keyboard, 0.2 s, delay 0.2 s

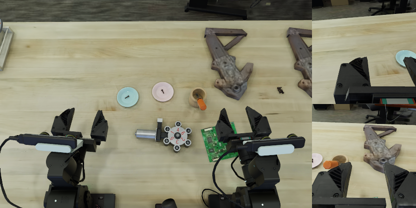R 236 751 282, -9 14 99, 100 0 9, 61. L -227 751 279, 6 18 98, 99 7 -7, 69. Camera 893, -1 93 38, 100 1 0

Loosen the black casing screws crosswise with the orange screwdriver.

R> a11 k6 j1 x1 L> d18 f12 s4 k9 e12 j7 x1
